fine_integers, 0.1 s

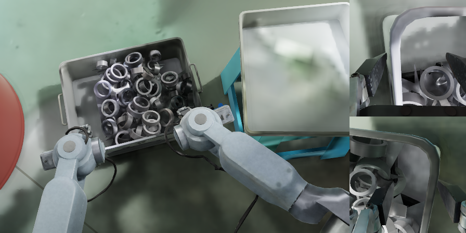R 500 -31 80, 38 4 -92, -89 -24 -38, 56. L 479 247 79, 38 2 -93, 92 10 38, 73. Camera 105 61 1195, 36 -5 -93, -15 -99 0
50012,-3136,8032,-22492,17384,-4039,5574,47924,24663,7909,19001,21161,3962,7339

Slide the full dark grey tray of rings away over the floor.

50010,-3055,8249,-22509,17412,-3997,5249,47423,24504,7847,19035,21159,3934,7068
